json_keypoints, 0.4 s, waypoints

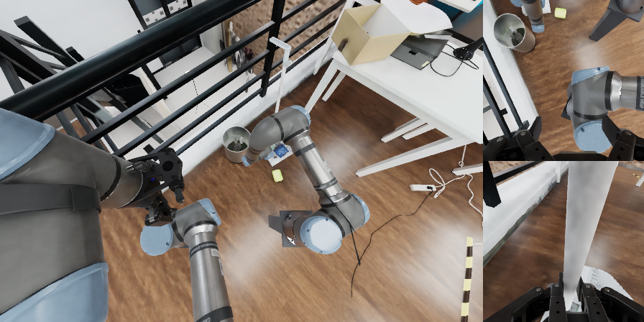R 705 -279 268, 56 -51 -66, -57 -81 14, 21. L 122 188 922, 0 0 -100, -92 -38 0, 87. Camera 78 -7 1322, 33 0 -94, -1 -100 0
{"right": {"points": [638.3, -217.9, 346.8, 716.8, -262.2, 265.1, 693.5, -295.3, 270.8]}, "left": {"points": [121.8, 188.6, 1041.8, 72.7, 167.9, 921.6, 172.0, 209.0, 922.0]}}

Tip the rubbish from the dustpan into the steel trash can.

{"right": {"points": [641.3, -216.5, 460.1, 713.2, -269.6, 379.5, 701.8, -285.8, 382.4]}, "left": {"points": [121.0, 188.0, 1041.8, 72.3, 167.7, 921.4, 171.6, 208.7, 922.2]}}
